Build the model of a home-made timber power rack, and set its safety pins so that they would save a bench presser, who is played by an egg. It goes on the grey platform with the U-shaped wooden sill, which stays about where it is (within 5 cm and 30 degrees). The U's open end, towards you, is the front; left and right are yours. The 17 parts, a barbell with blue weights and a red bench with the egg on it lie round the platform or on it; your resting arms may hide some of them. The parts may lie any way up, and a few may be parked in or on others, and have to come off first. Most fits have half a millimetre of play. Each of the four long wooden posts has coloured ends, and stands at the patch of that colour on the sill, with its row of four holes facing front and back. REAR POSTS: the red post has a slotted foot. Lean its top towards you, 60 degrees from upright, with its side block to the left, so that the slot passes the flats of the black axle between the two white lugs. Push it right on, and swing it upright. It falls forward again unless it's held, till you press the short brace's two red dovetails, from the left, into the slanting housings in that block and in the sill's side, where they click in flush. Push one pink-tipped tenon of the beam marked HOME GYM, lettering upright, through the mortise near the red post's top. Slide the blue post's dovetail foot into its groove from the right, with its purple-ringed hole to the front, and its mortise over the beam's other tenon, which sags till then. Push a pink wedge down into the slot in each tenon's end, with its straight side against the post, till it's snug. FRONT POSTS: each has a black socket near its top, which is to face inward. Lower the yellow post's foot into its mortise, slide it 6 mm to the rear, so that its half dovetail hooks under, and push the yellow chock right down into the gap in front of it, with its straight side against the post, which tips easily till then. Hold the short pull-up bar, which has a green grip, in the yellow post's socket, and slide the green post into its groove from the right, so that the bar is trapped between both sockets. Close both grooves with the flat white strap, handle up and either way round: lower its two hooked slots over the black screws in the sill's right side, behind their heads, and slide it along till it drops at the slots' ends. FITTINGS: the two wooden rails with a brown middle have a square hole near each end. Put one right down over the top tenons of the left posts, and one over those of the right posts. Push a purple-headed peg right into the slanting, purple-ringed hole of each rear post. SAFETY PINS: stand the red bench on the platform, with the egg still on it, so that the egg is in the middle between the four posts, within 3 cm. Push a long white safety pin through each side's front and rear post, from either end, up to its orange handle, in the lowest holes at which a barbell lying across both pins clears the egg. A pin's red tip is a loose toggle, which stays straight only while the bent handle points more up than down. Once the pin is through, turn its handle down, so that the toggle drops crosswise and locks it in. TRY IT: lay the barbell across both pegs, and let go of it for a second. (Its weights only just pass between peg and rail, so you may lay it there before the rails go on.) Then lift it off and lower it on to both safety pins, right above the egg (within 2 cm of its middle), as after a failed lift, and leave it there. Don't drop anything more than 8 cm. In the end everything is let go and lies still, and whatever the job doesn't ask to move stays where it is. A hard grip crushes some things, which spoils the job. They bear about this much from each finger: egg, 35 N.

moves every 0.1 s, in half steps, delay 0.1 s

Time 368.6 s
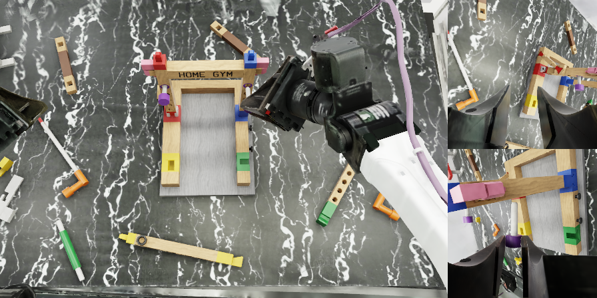C570 R514656330449564557568571481018 L427644322513557581576442529029

hold
R500498504
R502500506
R503500510
R505502512
R505502516504500500490
R503502518
R501502516
R503502514
R505500514
R507498516504502498490
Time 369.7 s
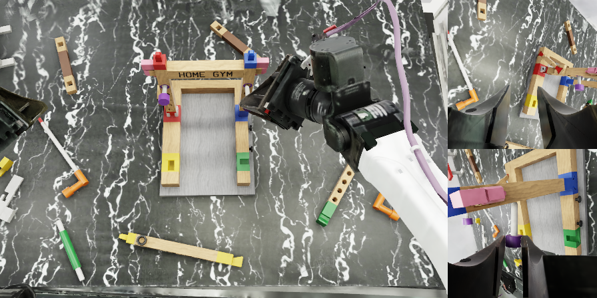C570 R514656331449564558568571482018 L427644322513557581576442529029

R505498516
R507496516
R505498514
R505498514
R505498514
R505498512
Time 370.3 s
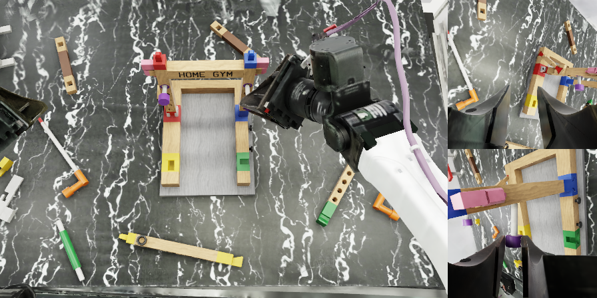C570 R514657331449564558568571482018 L427644322513557581576442529029

R505496512
R503492510
R503490510
R502490508
R502490508
R502490508
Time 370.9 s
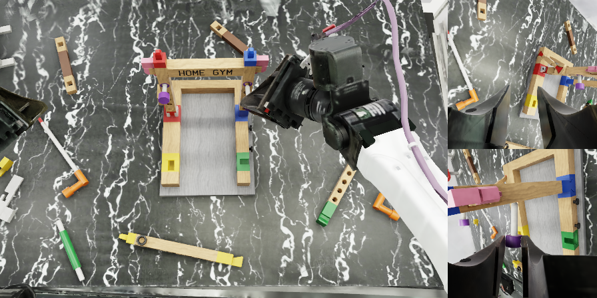C570 R514657332449564558569571482018 L427644322513557581576442529029

R502490508
R500490508
R502490508
R500490508
R500490500502500502490
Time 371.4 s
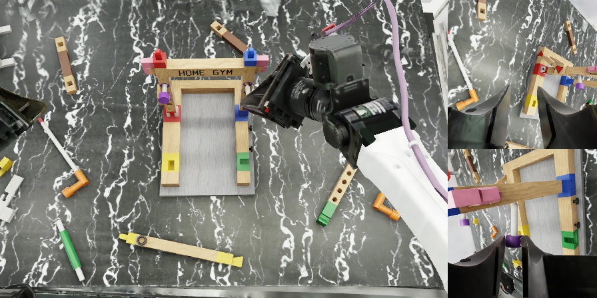C570 R514657332449565557569570481018 L427644322513557581576442529029

R498490492
R495484484498500502490
R495478476
R495478476
R497480476
R497484480
R497492484
R497492486
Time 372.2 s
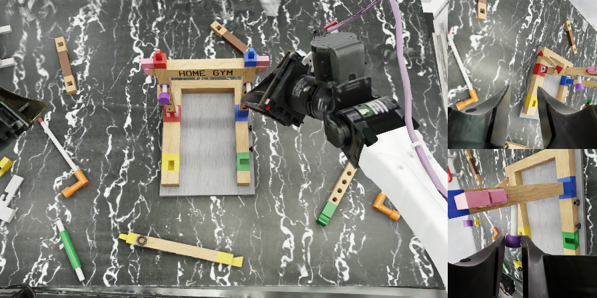C570 R515655332450564558569570482018 L427644322513557581576442529029

R497494484
R497494484
R497494486
R497494486
R497494486
R497494486
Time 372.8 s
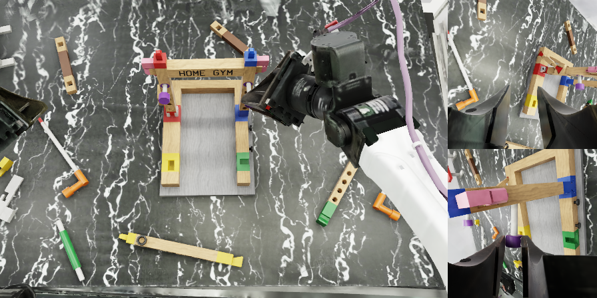C570 R515655332450564558569570482018 L427644322513557581576442529029

R497496488
R497496488
R497496488
R497498488
R498498492
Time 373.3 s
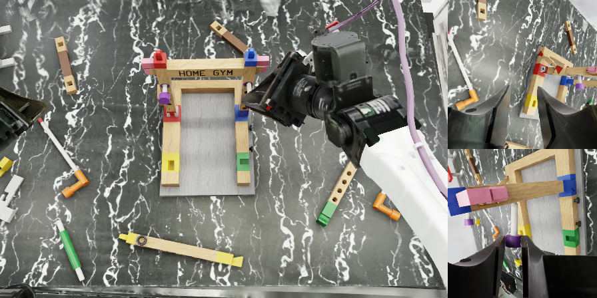C570 R515654331450564558568571481018 L427644322513557581576442529029

R498504492
R498508494
R498510494
R498510494
R498510496
R498510496
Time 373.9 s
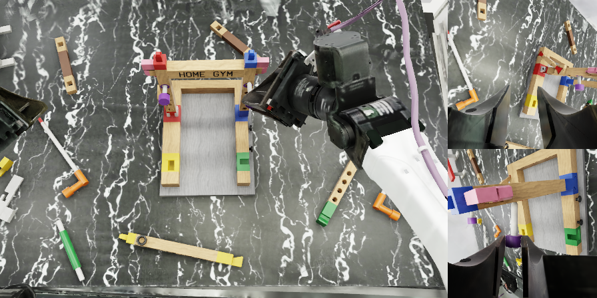C570 R515653331449564558568571481018 L427644322513557581576442529029

R498510498
R500510498
R500508498
R498510496500500500490
R494512492500498502490
R496512492
R496510494
hold
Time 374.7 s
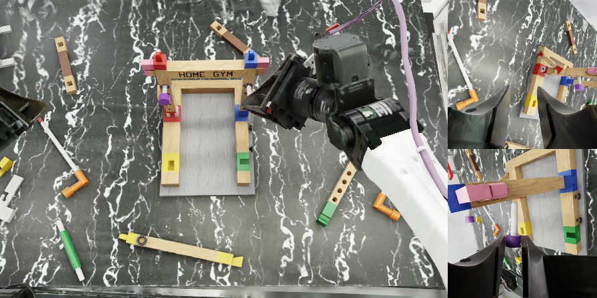C570 R515655330449565557568571480018 L427644322513557581576442529029

hold
hold
R500500504
R502500506502500500490
R503498510
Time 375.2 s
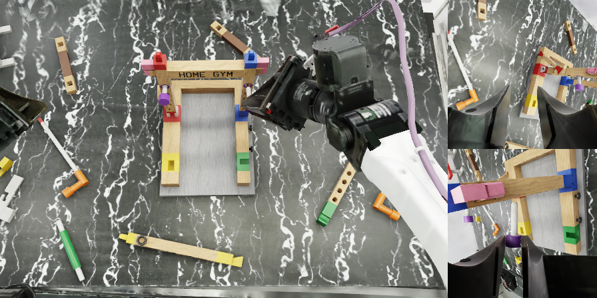C570 R515656330449564557568571481018 L427644322513557581576442529029

R501498512504500500490
R499498514
R499500518506502500490
R499500518
R501502516
R503504516
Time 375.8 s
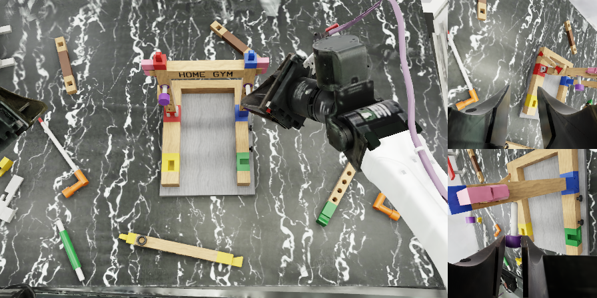C570 R514655331448563558567572482018 L427644322513557581576442529029

R505506518
R503506518
R503506518
R503506516
R503504516
R503502516
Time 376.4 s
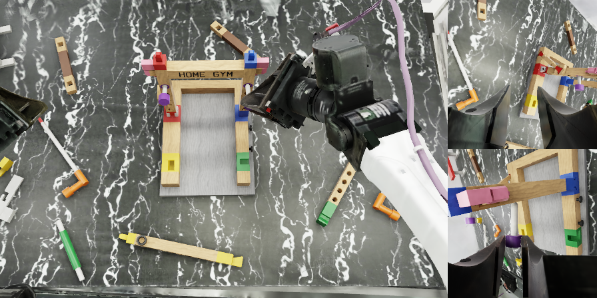C570 R514655331448563558567572482018 L427644322513557581576442529029

R503502516
R503496512
R503494510
R502494506
R502496504
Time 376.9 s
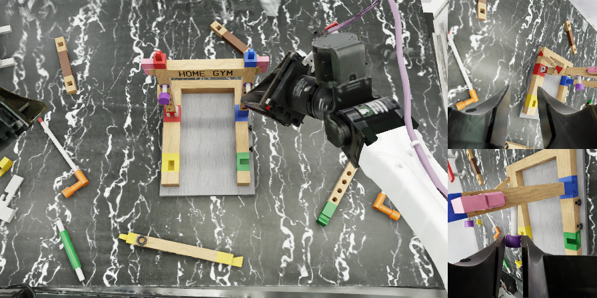C570 R515656332449563558567572481018 L427644322513557581576442529029

R502496502
hold
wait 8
R500498508
R503500514500502498490
R503500514
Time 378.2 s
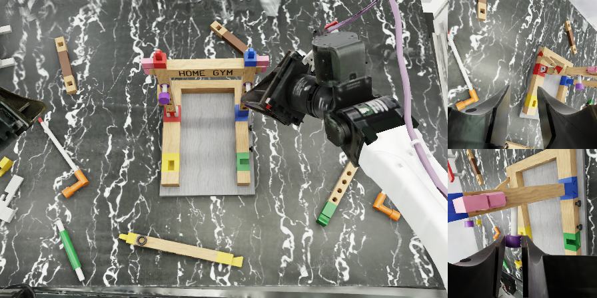C570 R515656333449564558568571482018 L427644322513557581576442529029

R503502518
R501502522
R501504526
R501504528
R501502522
